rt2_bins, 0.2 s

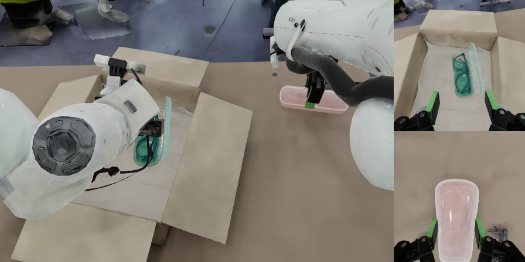R 614 -369 64, -1 0 -100, 99 -17 -1, 59. L 432 29 190, 70 -8 -71, -11 -99 0, 71. Camera -99 -88 826, 62 -1 -78, -1 -100 0

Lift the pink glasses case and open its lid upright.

0 128 127 140 128 128 128 200 128 128 128 128 128 128 45
